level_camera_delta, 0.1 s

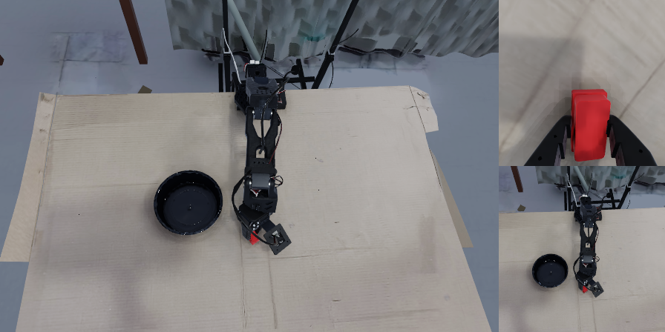R 54 682 163, 1 94 -35, -78 -21 -59, 18. Camera 702, 7 90 43, 100 -8 0

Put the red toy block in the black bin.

R500485500498500500482
